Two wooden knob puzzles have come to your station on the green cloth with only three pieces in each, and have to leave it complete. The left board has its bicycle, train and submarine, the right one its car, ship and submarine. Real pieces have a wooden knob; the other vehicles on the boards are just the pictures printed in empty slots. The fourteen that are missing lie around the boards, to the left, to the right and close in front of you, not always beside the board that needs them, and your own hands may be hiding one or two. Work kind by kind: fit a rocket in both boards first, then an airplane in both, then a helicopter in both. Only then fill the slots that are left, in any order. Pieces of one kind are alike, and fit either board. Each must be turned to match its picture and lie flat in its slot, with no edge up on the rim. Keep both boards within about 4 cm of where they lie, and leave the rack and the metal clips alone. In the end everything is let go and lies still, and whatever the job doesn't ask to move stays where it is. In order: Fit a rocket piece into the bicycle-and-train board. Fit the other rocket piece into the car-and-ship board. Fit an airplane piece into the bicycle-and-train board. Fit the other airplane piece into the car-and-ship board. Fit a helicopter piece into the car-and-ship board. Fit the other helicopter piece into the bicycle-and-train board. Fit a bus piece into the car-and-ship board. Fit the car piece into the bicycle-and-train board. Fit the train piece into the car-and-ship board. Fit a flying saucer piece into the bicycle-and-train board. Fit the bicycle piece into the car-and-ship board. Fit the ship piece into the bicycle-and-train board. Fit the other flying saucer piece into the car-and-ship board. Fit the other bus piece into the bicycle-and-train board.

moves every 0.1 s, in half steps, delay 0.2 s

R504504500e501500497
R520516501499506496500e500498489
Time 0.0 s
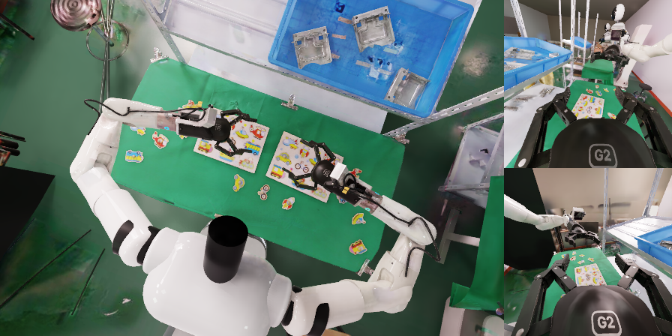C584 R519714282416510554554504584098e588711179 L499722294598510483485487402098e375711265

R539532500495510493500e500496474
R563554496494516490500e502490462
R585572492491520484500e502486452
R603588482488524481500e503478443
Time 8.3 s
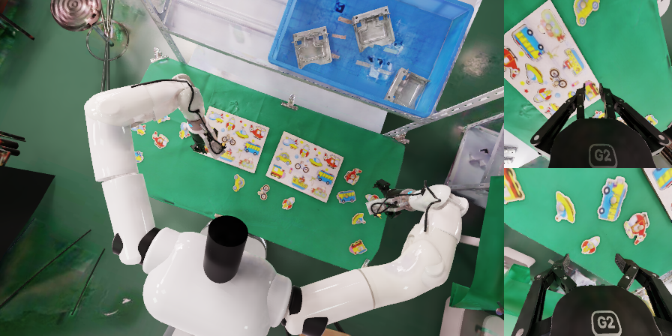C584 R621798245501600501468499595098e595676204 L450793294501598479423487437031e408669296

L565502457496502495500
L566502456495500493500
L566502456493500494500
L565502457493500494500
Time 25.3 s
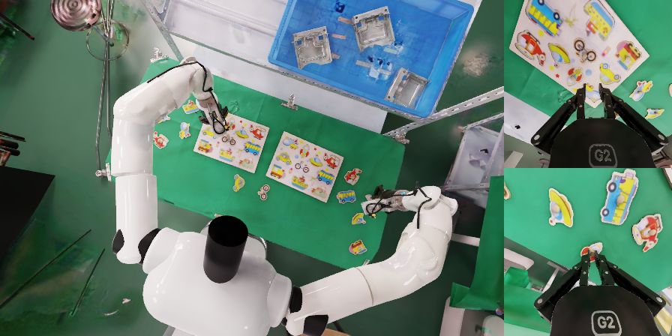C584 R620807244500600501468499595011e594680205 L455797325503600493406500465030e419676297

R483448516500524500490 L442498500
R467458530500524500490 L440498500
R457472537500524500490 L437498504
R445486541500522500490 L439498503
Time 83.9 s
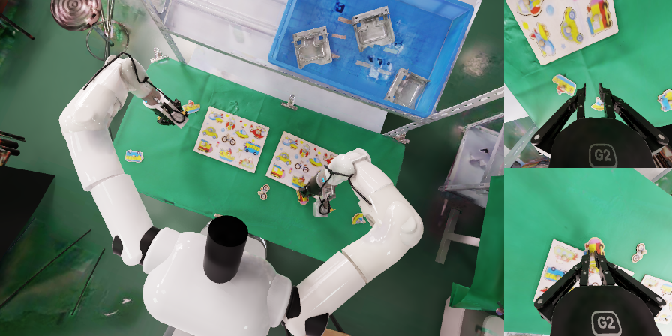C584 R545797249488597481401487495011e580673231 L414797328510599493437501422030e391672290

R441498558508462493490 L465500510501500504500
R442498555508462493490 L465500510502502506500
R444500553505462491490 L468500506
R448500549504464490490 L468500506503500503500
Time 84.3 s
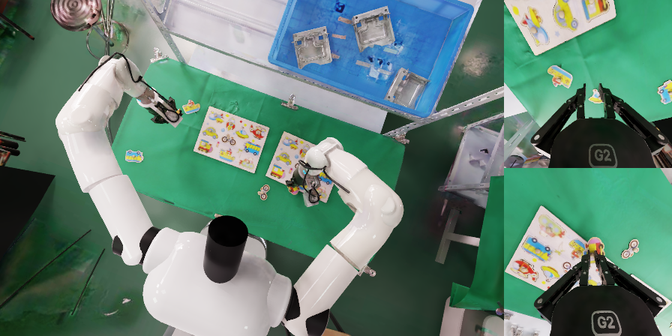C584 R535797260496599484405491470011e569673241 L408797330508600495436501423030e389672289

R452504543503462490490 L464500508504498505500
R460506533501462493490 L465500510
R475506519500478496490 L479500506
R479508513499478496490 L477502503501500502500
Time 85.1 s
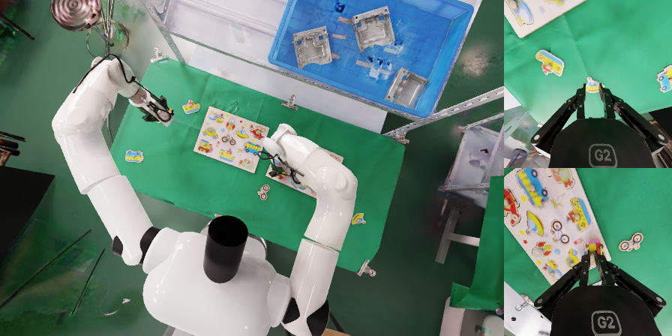C584 R523799273510599489426500433011e545675254 L399798333504600498436501423030e387672288

R493514503497478497490e471502507 L484504502
R494514500497478497490e473502507 L487506501501500502500
R492514501497478499490 L490510502501500504500
R494512500498482501490 L492510501
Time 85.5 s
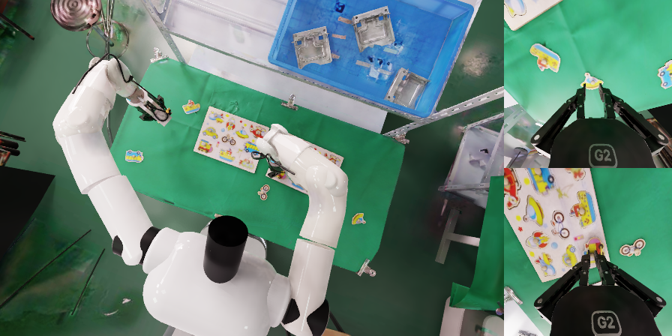C584 R522801274513598489437500422011e541676256 L396799334502600499435501424030e387673288

R497512499500488500490 L493508499
R497510499499490498490 L496508500
R497508497499494498490 L496506500
R497504499
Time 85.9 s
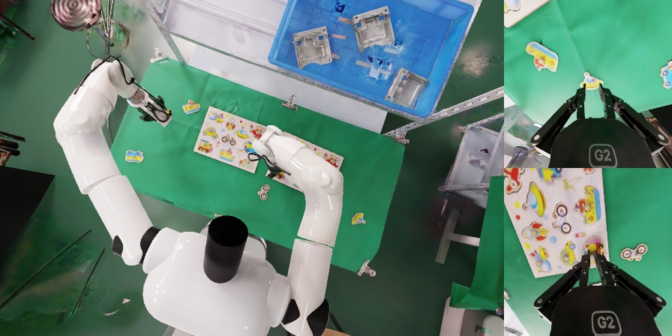C584 R521804274515598490446499416011e539677256 L395801334501600500435500424030e387674288

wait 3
R497502499
R496502500
R497504499
R497506499
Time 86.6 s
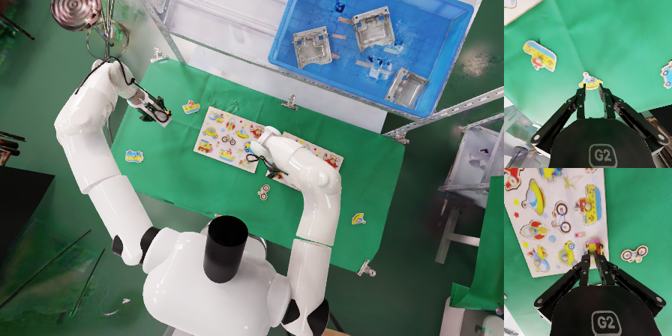C584 R521804274516598490448500415011e537678256 L394801334501600500435500424030e387674288

R500506500
R498506501
hold
hold
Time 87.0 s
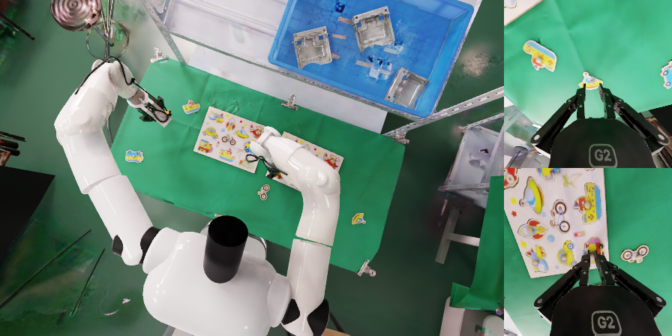C584 R521805274516598490448499415011e537678256 L394801334501600500435500424030e387674288

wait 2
R499500498498500501521 L502508499
R499500498498500501521 L504518499
R499498498500500500517 L503524497
R499494498500500500505 L501524497
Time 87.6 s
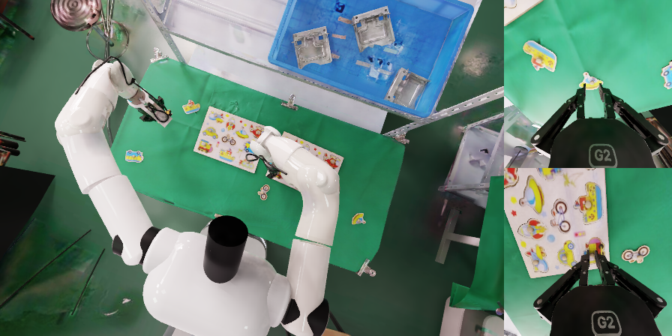C584 R521806274516598490448499415019e537679256 L395802334501600500435500424030e387674288

R501488502501504502500 L502518499503500501493
R501482504499508503500 L502512499503500501493
R505480502499514503500 L497506499500502500472
R505480502501518502500 L492504501500500500475
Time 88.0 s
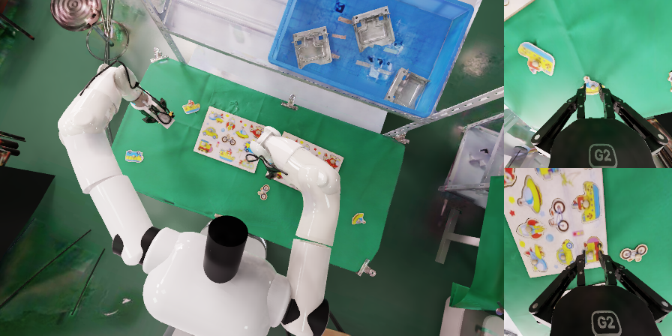C584 R520805274515598489447499415030e537678256 L396806333501600500435501424027e388676288

R504480499503520501500 L497502497500500500485
R500480496500520500500 L499502496500500500490
R498482494500520500500 L499490496498494501490
R495484493500522500500 L499478496498490501490
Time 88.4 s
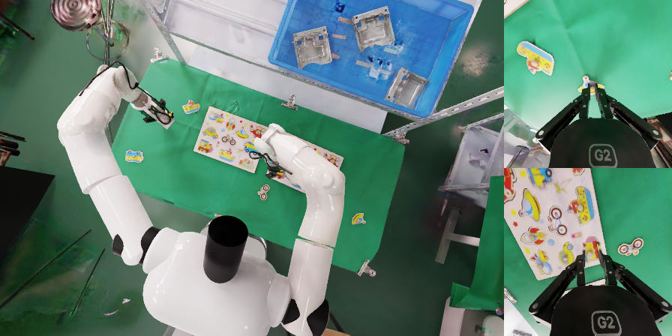C584 R520801273512599488437498422030e540676256 L395806334501600501435501424011e387676288

R494486490501520502500 L514462497500482500490
R494488491501520502500 L526454494500474500490
R494490491501520502500 L543464489500474500490
R492492490501520502500 L555478487501474502490
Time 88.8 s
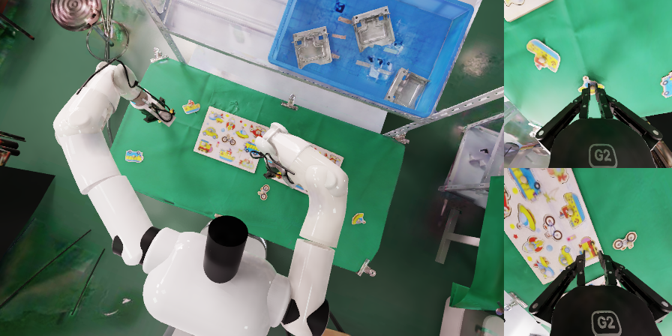C584 R518799271510599486426498433030e541674256 L398801333501600500444501417011e387673288

R491492488498518501500 L566490487501474502490
R492492490498518501500e502486499 L567496490500476500490
R492494490500520500500e502484499 L566500488500476500490
R492494490500520500500 L568500488500474500490
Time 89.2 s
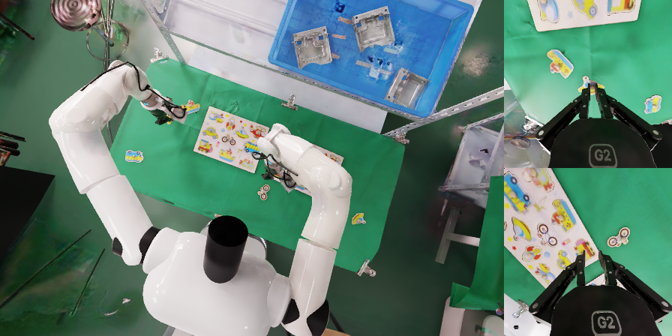C584 R516798269507599485417497444030e543673255 L409797330501600500463500407011e389668289

R491494488498520501500 L569498490500474500490
R493494488498520501500 L566498488501474502490
R491496488500520500500 L570500487502474499490
R492496490500520500500 L570500487502476499490
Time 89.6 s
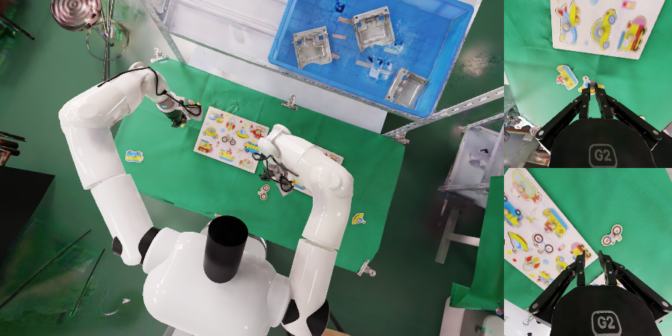C584 R514797266505598483410497456030e543672255 L422797328501600500484500401011e396666292

R492496490498518501500 L566500488500476500490
R494498490498520501500 L568500488500474500490
R491498488498520501500 L570500487500472500490
R493498488498520501500 L569500485500474500490
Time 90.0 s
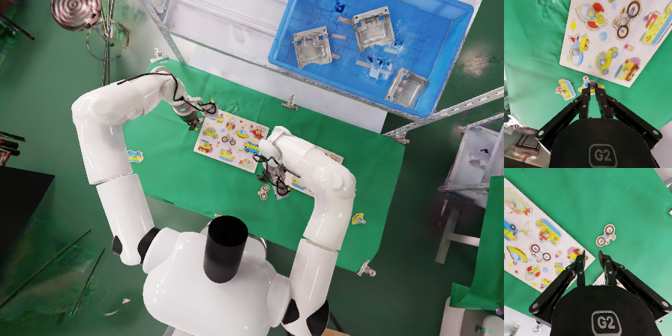C584 R512797263502598482405497470030e544671255 L436797325501600500505500400011e404664294

R493498488498520501500 L570500487500476500490
R493498488500520500500 L568500488500474500490
R491498488500520500500 L570500487500474500490
R492498490497518499500 L569502485500474500490
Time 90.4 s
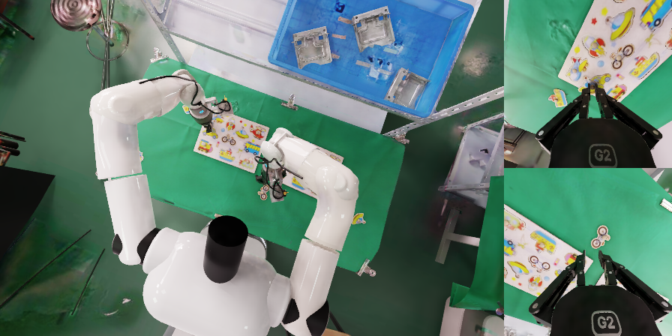C584 R510797260499598481401496484030e546671254 L450797322501600500526500403011e415663296

R494498490497518499500 L569502485500474500490
R493498488497520499500 L568502486501472502490
R490500487496520501500 L568502486501472502490
R492500490498520501500 L565502485500474500490
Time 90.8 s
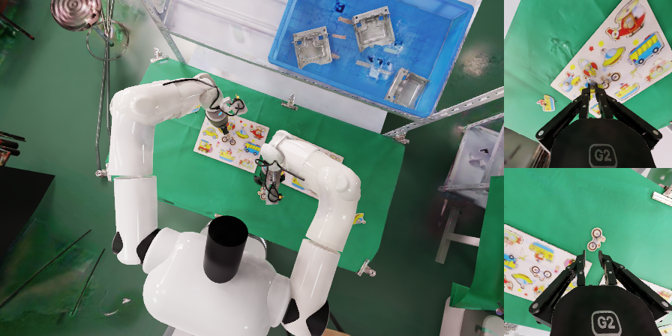C584 R508797258497598480400497498030e547671254 L464797319501600501546500411011e427663297

R493500488497520499500 L554506485500474500490
R493500488497518499500 L545508488500474500490
R496500495498510501500 L525506492500484500490
R495500493498512501500 L519508494500484500490
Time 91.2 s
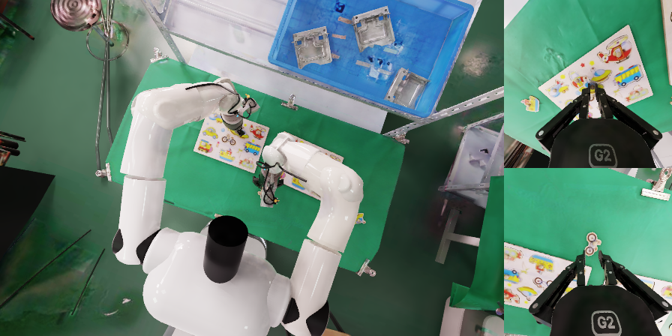C584 R506797255495597478401497512030e548671253 L477798317501600501563500422011e438663296

R494502491497516499500 L520512496500478500490
R494502491497510499500 L520510496500484500490
R495502493497510499500 L512510497500484500490
R493502492497514499500 L508514499500480500490
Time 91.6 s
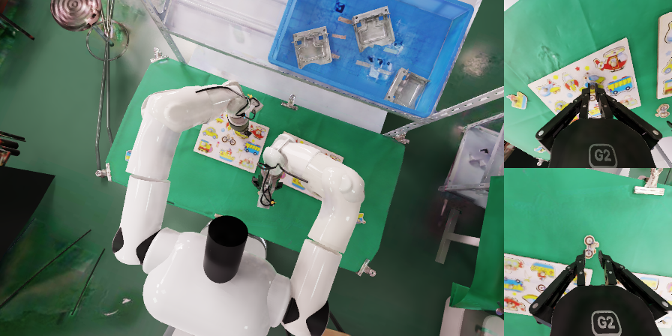C584 R505798254493597478402498521030e549671253 L481799316501600501573500432011e443665295

R493502492498512501500 L507514497500484500490
R495506493496510501500 L504514499500484500490
R498510494496512500500 L502514499500482500490
R500508496497512499500 L500512500500486500490
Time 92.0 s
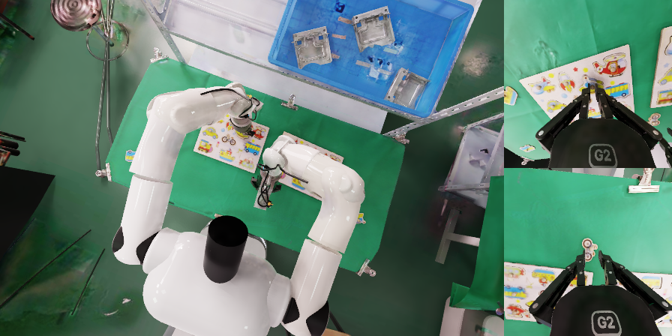C584 R503798252491597477404499529030e549671253 L483801315501600501581500441011e445666294

R499508496498508501500 L500510500500492500490
R500508500 L499512503500492500490
R503506501 L498508501
hold
